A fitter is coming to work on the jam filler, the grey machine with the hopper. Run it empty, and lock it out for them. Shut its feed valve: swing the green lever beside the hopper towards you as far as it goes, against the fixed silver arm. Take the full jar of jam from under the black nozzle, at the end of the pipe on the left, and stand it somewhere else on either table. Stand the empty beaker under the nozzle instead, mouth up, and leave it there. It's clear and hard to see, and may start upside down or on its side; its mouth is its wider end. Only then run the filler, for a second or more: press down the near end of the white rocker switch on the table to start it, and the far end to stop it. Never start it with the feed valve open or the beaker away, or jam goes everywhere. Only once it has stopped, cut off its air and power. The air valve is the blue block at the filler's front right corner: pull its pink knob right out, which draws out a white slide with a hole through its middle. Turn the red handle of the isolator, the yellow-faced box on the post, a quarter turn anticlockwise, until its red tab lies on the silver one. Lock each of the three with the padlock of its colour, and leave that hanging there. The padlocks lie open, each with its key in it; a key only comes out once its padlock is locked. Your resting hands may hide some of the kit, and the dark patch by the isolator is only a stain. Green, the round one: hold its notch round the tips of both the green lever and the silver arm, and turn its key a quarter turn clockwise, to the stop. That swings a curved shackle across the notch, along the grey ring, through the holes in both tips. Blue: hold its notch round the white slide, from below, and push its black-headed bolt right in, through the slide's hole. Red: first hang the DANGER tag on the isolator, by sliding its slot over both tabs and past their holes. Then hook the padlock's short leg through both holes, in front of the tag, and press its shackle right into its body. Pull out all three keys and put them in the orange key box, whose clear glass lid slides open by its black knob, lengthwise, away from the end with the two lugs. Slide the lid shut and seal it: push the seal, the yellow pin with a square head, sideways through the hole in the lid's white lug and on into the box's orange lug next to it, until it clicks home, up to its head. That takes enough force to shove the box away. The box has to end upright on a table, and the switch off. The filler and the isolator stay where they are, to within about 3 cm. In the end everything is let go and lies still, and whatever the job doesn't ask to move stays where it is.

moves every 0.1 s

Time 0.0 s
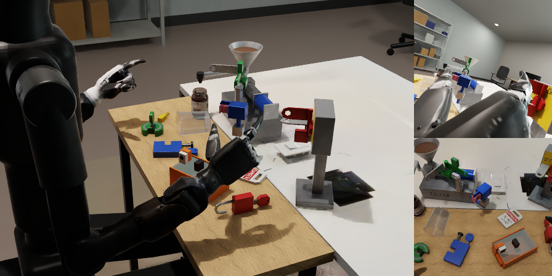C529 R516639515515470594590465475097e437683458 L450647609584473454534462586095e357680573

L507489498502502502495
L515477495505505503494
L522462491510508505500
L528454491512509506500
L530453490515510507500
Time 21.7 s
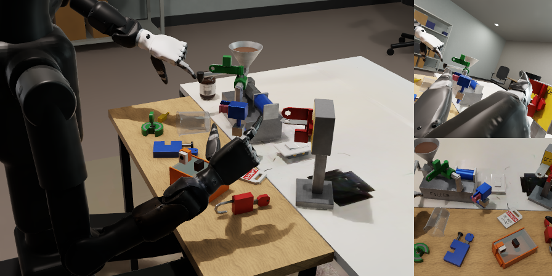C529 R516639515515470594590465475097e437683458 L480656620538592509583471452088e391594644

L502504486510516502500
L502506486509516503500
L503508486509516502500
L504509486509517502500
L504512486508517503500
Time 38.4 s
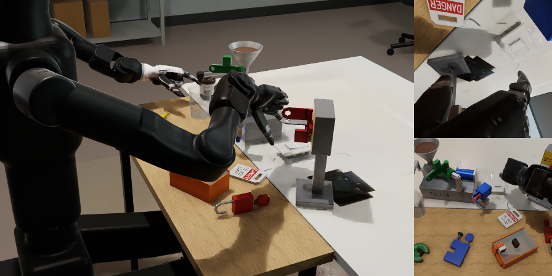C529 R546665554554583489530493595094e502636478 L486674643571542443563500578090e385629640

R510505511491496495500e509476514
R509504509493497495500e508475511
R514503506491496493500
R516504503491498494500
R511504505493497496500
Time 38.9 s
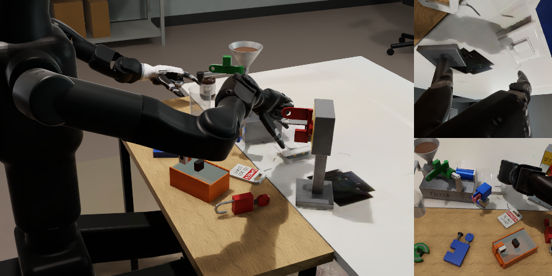C529 R552669556561576480525505597094e504629485 L486674643571542443563500578090e385629640

R506505508495497497500e502486512
R505504506496498497500e503485510
R507500504496498496500
R507499504497498497500
R505502505497498498500
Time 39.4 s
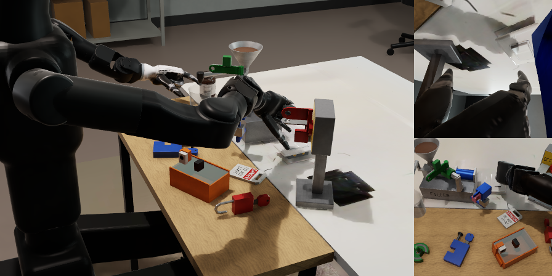C529 R555672558565572477522511597094e504625489 L486674643570542443563500578090e385629640

R504503504497498498500
R501502504e501492506
R500500503e501492504
R502496502
R502496501
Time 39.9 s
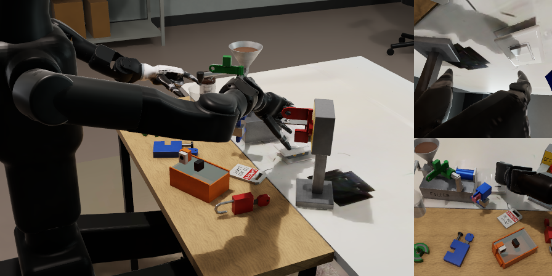C529 R555673558567570476521514597094e504623491 L486674643570542443563500578090e385629640

hold
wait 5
R500511499
R500520498
R500517497
R497519498
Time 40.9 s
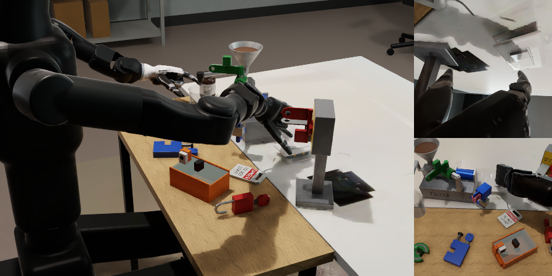C529 R556676558567570477521512597094e503625491 L486674643570542443563500578090e385629640

R498517499
R498516498
R498514499e498501504
R499512499e499500504
R500508499
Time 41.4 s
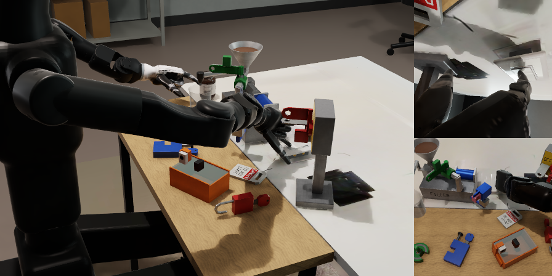C529 R555683558567570476521513597094e502627492 L486674643570542443563500578090e385629640

R499507500
R499508500
R498509500
R498508499
R498507498
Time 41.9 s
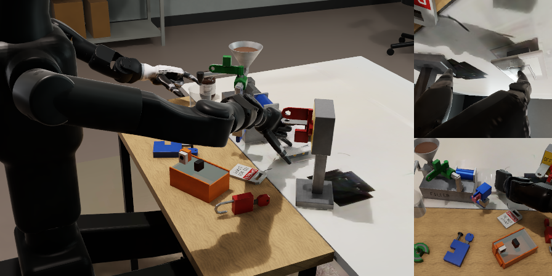C529 R556683559567570477521511597093e502627493 L486674643570542443563500578090e385629640

R498507498
R498507498
R497507498
R497507498
R498507498
R497507498
R497507498
R498506498
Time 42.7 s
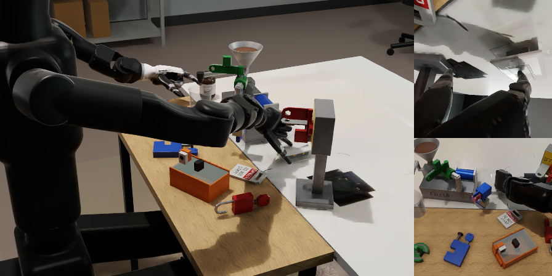C529 R556683559568570477521511597093e502627494 L486674643570542443563500578090e385629640

R498506497
R498506498
R498506498
R498506498
R500496499
R503486500
R506483504
R511482508
R518486509
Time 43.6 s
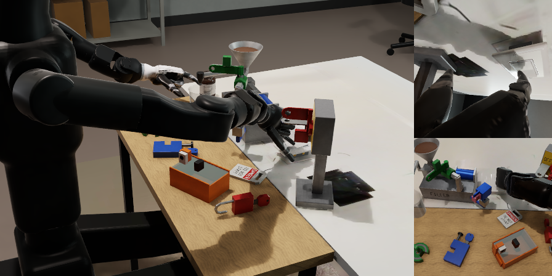C529 R559681558567570475521514597093e502625496 L486674643570542443563500578090e385629640

R519491512
R511493510
R505499508
R503506507
R503506504
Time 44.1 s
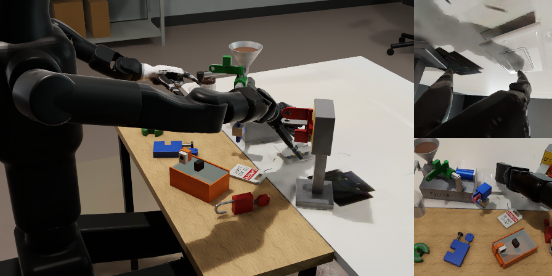C529 R564682561567571476522512597093e499625503 L486674643570542443563500578090e385629640

R501506503e494499512
R500506503e495499510
R501502503
R499505502
R498508502
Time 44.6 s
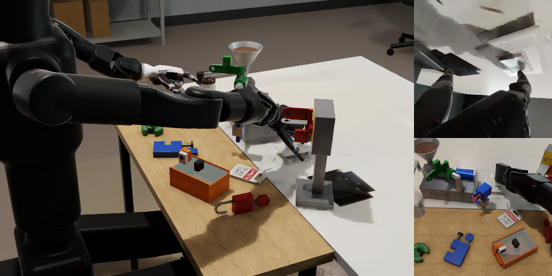C529 R565683562568570476522512597093e497625507 L486674643570542443563500578090e385629640

R497510501
R496510500
R495509500
R494509499
R494509499
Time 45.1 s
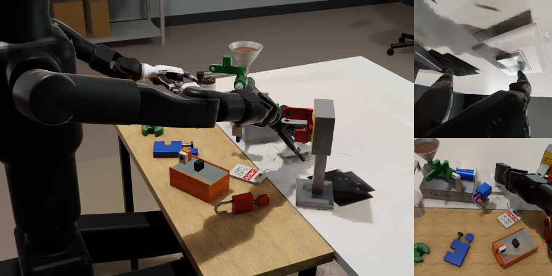C529 R566683563568569477522511597093e495626509 L486674643570542443563500578090e385629640

R494509499
R494509499
R495509499
R495508499
R494509499
R494508499
R494508499
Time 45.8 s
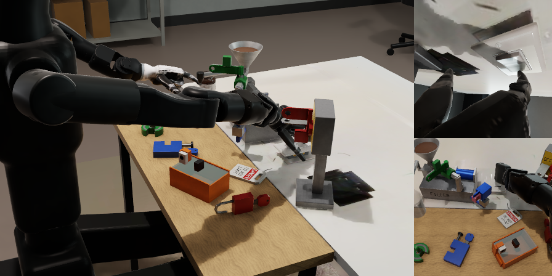C529 R566683563569569477522511597093e495626509 L486674643570542443563500578090e385629640

R494508499
R494508499
R495507499
R495507499
R495507499
R495507499
R495507499
R495507499
R495507499
R495507499
R495507499
R495507499
R496494499
R496481498
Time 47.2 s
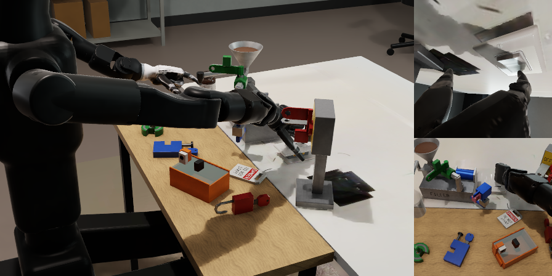C529 R564683562568570476521513597093e497624507 L486674643570542443563500578090e385629640

R497469499500500502460
R503458500501501500460
R501449503504501500471
R496442506506502501487
R488441508508503503500
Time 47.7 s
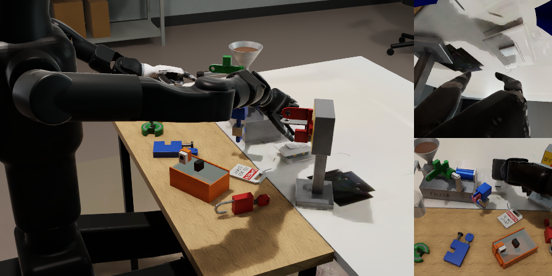C529 R556671563561576476519515597038e503615499 L486674643570542443563500578090e385629640

R481441510509503505500
R475444512509504506500e509463489
R473447512509505505500e506466493
R475455513507503503500
R475465513507503504500
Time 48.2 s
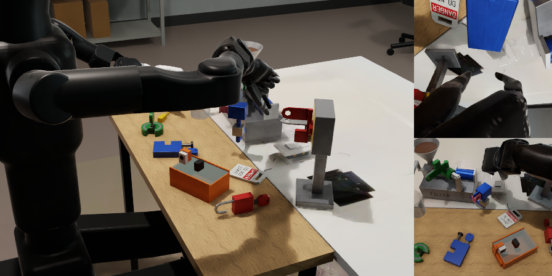C529 R539655568548586481522509597038e506605495 L486674643570542443563500578090e385629640

R475471513506503504500
R473474513506503505500
R471477513507504506500
R472480512507504505500
R473487511506503505500
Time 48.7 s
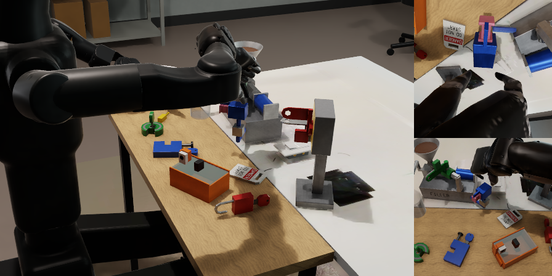C529 R524649572536592485527505596037e506604496 L486674643570542443563500578090e385629640

R476491509505503505500
R481493508504502505500
R485494506504502504500
R493493504503503502500
R495495503503502502500
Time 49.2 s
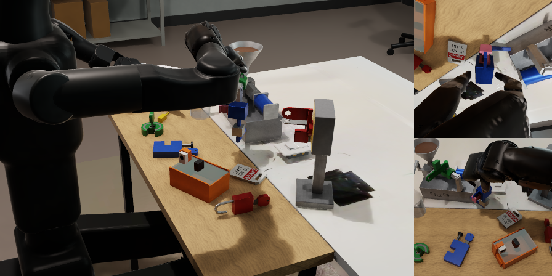C529 R514649575529595488527504596037e505605498 L486674643570542443563500578090e385629640

R496495504503503501500
R496496503503503501500
R496496503503502501500
R498496503503502501500
R498495503503502501500
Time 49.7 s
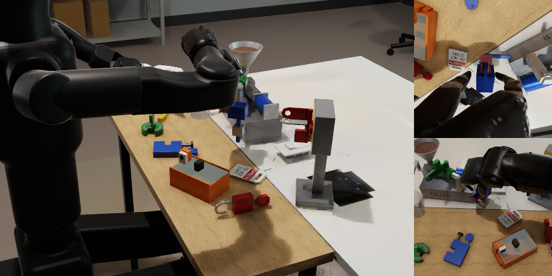C529 R511651575526596489528503596037e505607498 L486674643570542443563500578090e385629640

R498495503503502501500
R500494503502502500500e499505501
R503493502502503499500e499504501
R503493503502502500500
R504492502
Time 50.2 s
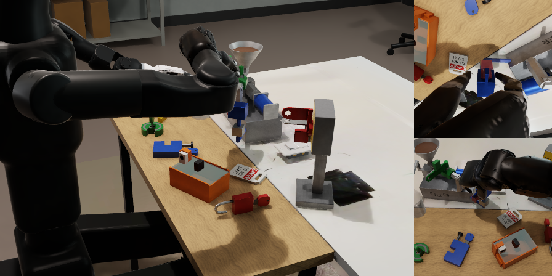C529 R509652575524596490528503596037e504610498 L486674643570542443563500578090e385629640

R505491502502502499500
R505491502502502499500
R504493501
R503495501
R502496501
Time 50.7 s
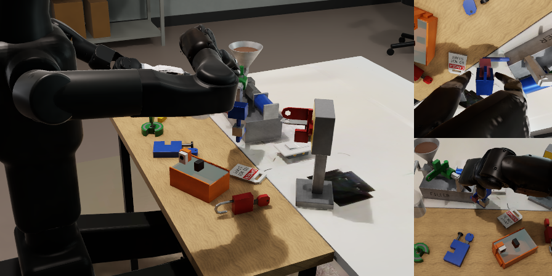C529 R509651576524597491529502596037e504610498 L486674643570542443563500578090e385629640

R501498500
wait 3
R502507499
R504512499
R504514499
R503514498
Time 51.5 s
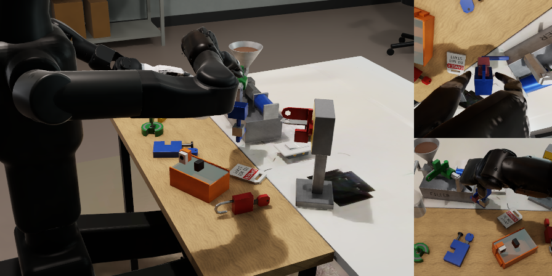C529 R511653576524597491530501595037e504611498 L486674643570542443563500578090e385629640

R502513498
R501511499
R501509500
R501509500e498513500
R501509499e498514499
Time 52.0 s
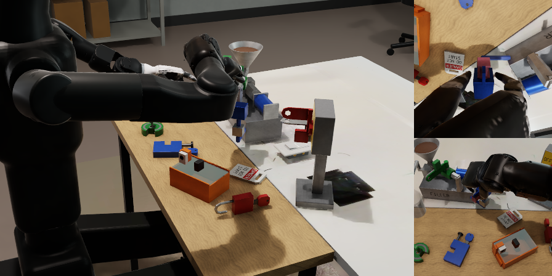C529 R513656575526596492530500595037e504614497 L486674643570542443563500578090e385629640

R499511499
R498508499499499500465
R498504500500499499465
R498503498499499500488
R497502498499499500488
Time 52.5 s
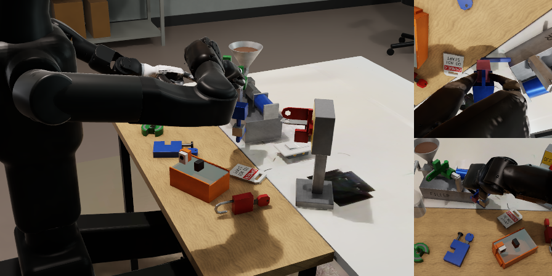C529 R513658575525596492530500595017e504616497 L486674643570542443563500578091e385629640

R498501499500499500488
R497502499
R497501499
R498501499
R498501499
R498501499
R498501499
R498501499
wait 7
R493500501
R487500503
R483500504
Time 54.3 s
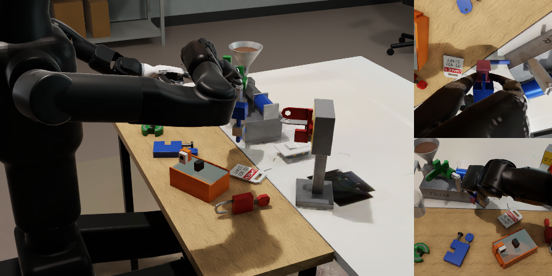C529 R510658576526596493530499595017e503617498 L486674643570542443563500578091e385629640

R483500504
R487501502
R489502501
R489501501e496508506
R489501501e495509506
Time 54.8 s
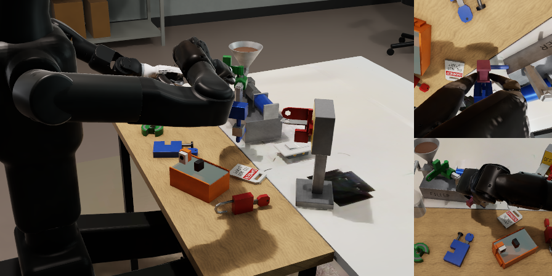C529 R506658578527596492530499595017e502618500 L486674643570542443563500578091e385629640

R489502501
R490503500
R489501501
R490501500
R490501500
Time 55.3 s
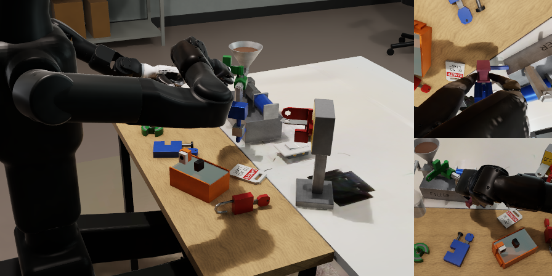C529 R506658578527596492532499595017e502619501 L486674643570542443563500578091e385629640

R490501500
R490501500
R490501500
R490502500
R490502500
R490502500
R490501500
R491501500
R490502500
R490502500
R490502500
R493501499498498501526
R496501498498499501526
R499502497498499501515
R506501498
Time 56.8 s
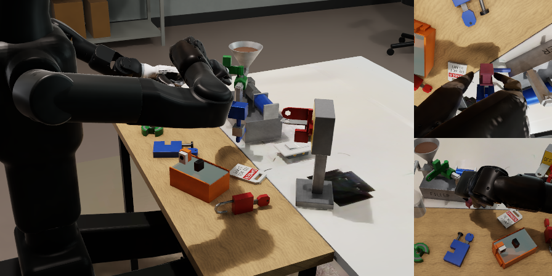C529 R504658577526596490530501595031e502619501 L486674643570542443563500578091e385629640

R506501498
R504501499
R502500501
hold
hold
hold
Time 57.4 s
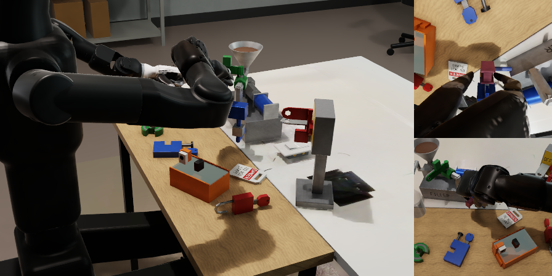C529 R505658576526596490530502595032e502619500 L486674643570542443563500578091e385629640

hold
hold
hold
R497488502 L497487499504502499494
R493475503501499500500 L495475498509503498494
R494471502503499499465 L492465498514504497500
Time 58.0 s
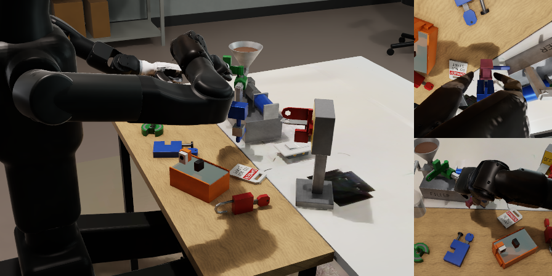C529 R504654577525596491529501596021e502617500 L484670642569546444565494575090e383626641

R496473499504500498465 L492460497516505496500
R502485491506500497494 L492461494517507496500
R506492487509499495500 L492464492517508497500
R513495476511499492500 L492468489517509497500
R518497466512498491500 L492470488517509497500
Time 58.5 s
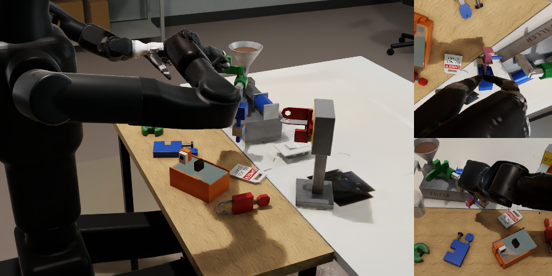C529 R504645573534594508524483596000e505617492 L481653637564558450574470560089e377614644

R515500473507500495500e504525465 L495482493510505498500
R517501471504501495500e501525467 L496487493508504498500
R514499470505497493500 L496489490511506499500
R515498466505497492500 L495487488511507499500
R521496463504498492500 L495487488510507499500
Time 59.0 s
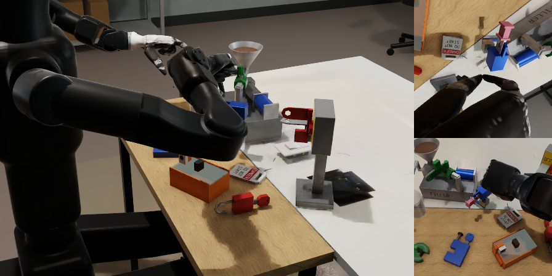C529 R511643560545587521515470594000e507624473 L478647631560565454579458545089e375609644

R521495462502497491500e498510453 L495490486511507499500
R522495461501498491500e495509454 L495491485511507499500e495496500
R521498462500497492500 L495492484510508499500
R523499462498496491500 L496492483510508498500
R525497461497497491500 L495496484510507500500
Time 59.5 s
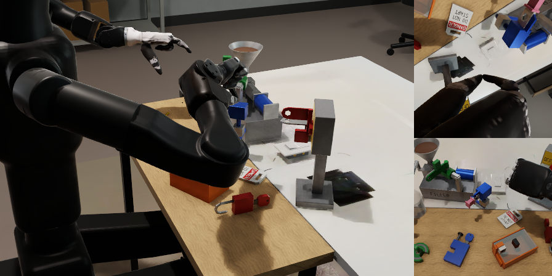C529 R519639545555579528500467594000e506624452 L476643623556572459583450525089e373607644

R526498462496497492500 L495497483510508500500
R528499463494496492500 L496496483510508499500
R530499463494496492500 L496496482510508499500
R531498464493496492500 L496498481510509499500
R532498465491495492500 L496499480511509499500
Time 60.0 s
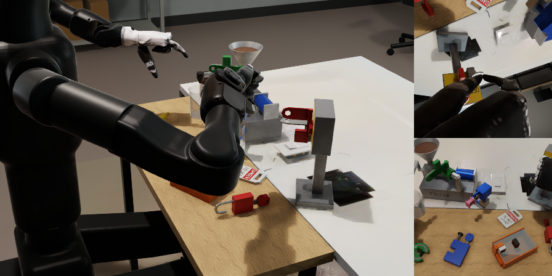C529 R531639530562573529484476596000e503615436 L474643614551579465585447503089e374605644

R529496469492496492500e495467478 L496500481509509499500
R529494473493496493500e496465484 L496502478510511499500
R531492474491496493500 L496504475513512499500
R523492483495499495500 L496506471513514499500
R509494494499501497500 L497506473513515499500
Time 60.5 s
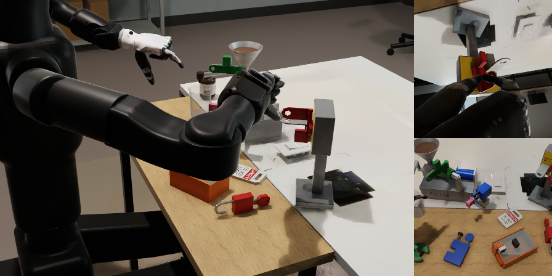C529 R542638519566571525476488596000e501605430 L472646603545585474582448474089e377605644

R501499499e500484500 L497508475513514499500
Re501481500 L498509476513514499500
R502495499 L498511476513515499500
R502493500 L498512477513515498500e514511500
R501498500 L499513480512515498500e515512499
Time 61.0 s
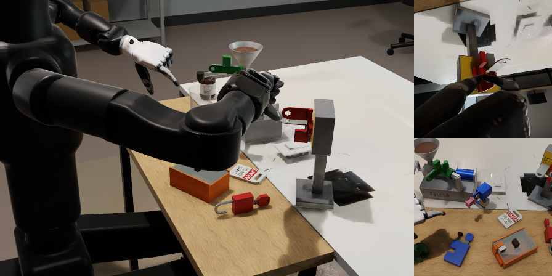C529 R542638520566571525476489596000e502600430 L470651592542589485570457442089e384608644

Re500483501 L500514481511515498500
Re500480502 L500517484512514499500
R501495500 L501518485512514498500
R501495501 L502517486512515497500
L502518486512515498500
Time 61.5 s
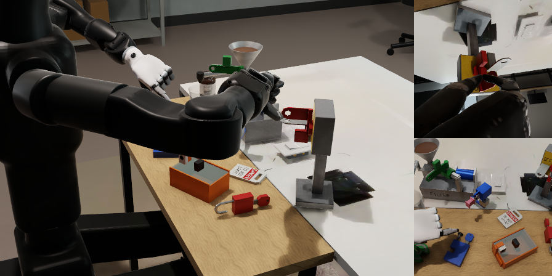C529 R542637520567570525476489596000e502596431 L470661584542590494550471419089e392612644

R500502499e500487502 L502519487512515498500
R500502499e500486503 L502520488512516497500
R501498500 L502521488511516497500e526497496
R500498501 L503522489511515498500e528495495
L504520492510514497500
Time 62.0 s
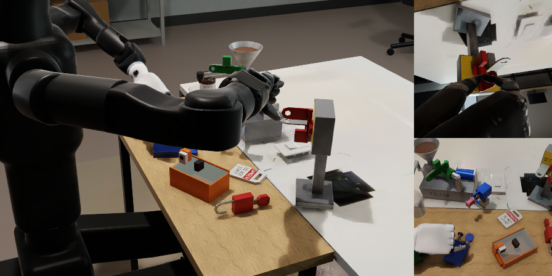C529 R542637520567570525476489596000e502593431 L470672579546589501525488404089e403613642

L504516493507511497500
Re500490502 L502515494506508499500e518495495
Re500489503 L501512495504507499500e518491495
R501498500 L503504498503504499500
R501497501 L503504499503503499500
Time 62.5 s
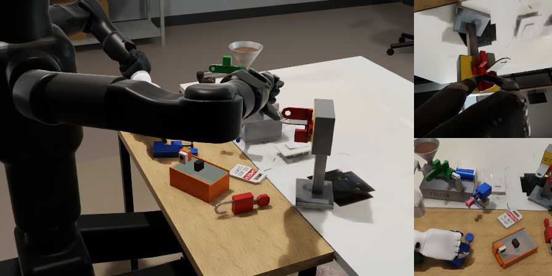C529 R542638520567570525476489596000e502591432 L471678577547588502514495401089e410612640

L502505498503504498500
R500502499 L501507498503504499500e511494497
L501507498502504499500e513492496
L503506498503504499500
Re500493502 L502505499503504499500
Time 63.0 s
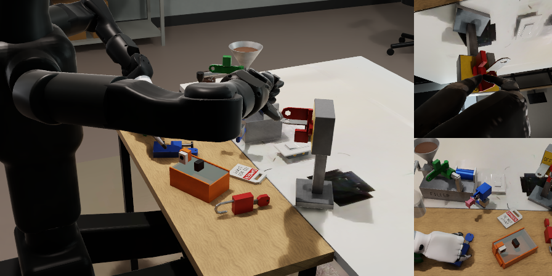C529 R542638520566571525476489596000e502590432 L471682576549587503508500400089e414611639

Re500493502 L502502499
hold
hold
hold
hold
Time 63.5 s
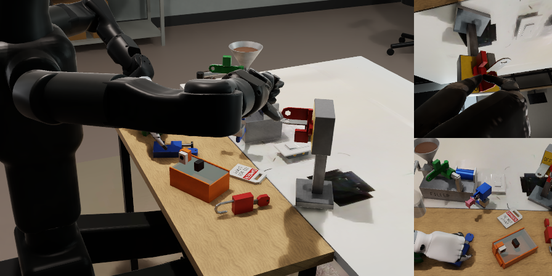C529 R542638519567570525476489596000e502589432 L472682576550587503506500400089e415611638

hold
hold
hold
R510501500
R520501499500499500500
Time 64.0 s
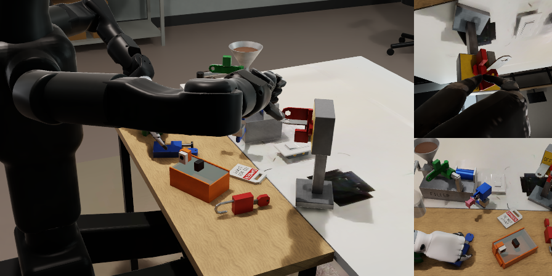C529 R544637519566570526476488596000e502589433 L472682576550587503506500400089e415611638

R528502497
R528502497
R524501500
R519501503
R510499512e506492518
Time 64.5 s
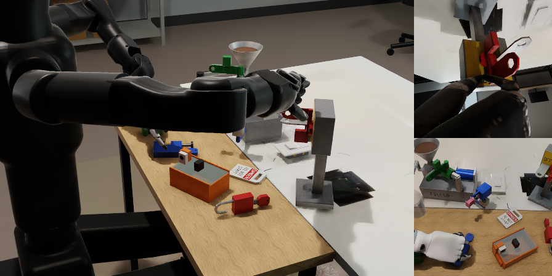C529 R556637518566571525477488596000e504589437 L472682576550587503506500400089e415611638

R505497519e507489521
R502494525
R502497528
R501507524
R500515520499500501500
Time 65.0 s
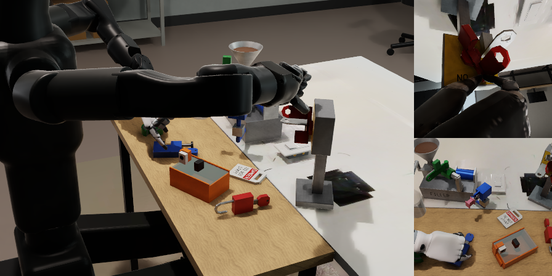C529 R558637527567570526475488596000e507588446 L472682576550587503506500400089e415611638

R499513513
R499514510
R499515509
R499516508e503503511
R499515505e502502509
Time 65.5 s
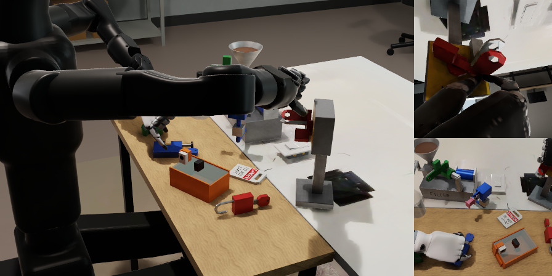C529 R558641532566570526476487596000e508590450 L472682576550587503506500400089e415611638

R499513502
R500512502
R500510501
R500511500
R500512499
